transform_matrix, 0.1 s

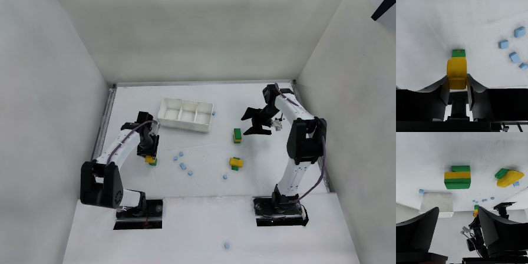R 357 -196 118, -1 35 -93, -100 2 2, 81. L 227 268 84, 19 -2 -98, -13 -99 -1, 32. Camera -172 40 961, 51 0 -86, -2 -100 -1
right matrix: -0.022 -1.000 -0.009 0.357 -0.935 0.017 0.355 -0.196 -0.355 0.017 -0.935 0.118; gripper: 0.081
left matrix: 0.974 -0.128 0.189 0.227 -0.127 -0.992 -0.018 0.268 0.190 -0.007 -0.982 0.084; gripper: 0.032

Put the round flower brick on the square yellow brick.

right matrix: -0.020 -1.000 -0.009 0.357 -0.935 0.016 0.355 -0.196 -0.355 0.015 -0.935 0.118
left matrix: 0.975 -0.128 0.181 0.227 -0.127 -0.992 -0.018 0.267 0.182 -0.005 -0.983 0.082; gripper: 0.052
